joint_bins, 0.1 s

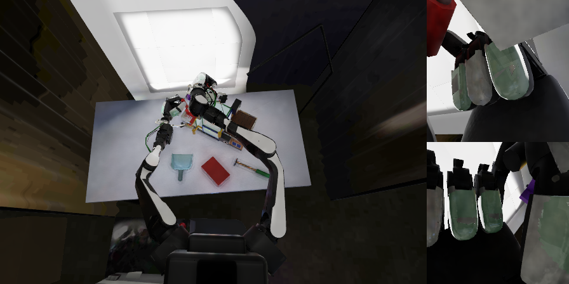R joints 9 -118 104 -55 -61 -45, 580 28 284, 0 0 -100, -96 -28 0, 17, tips 45 98 72, 49 55 76, 24 79 11, 36 79 -5, 51 78 -21. L joints 50 -97 128 -26 -47 -46, 629 180 153, 39 -66 65, 92 27 -27, 17, tips 21 -97 66, 22 -52 69, 16 -78 7, 32 -76 -5, 50 -74 -17. Camera 6 18 1191, 35 0 -94, 1 -100 1

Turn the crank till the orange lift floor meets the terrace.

128 128 128 128 128 128 0 128 128 128 128 128 128 128 128 128 128 128 128 128 128 128 128 128 127 128 128 128 0 128 128 128 128 128 128 128 128 128 128 128 128 128 128 128
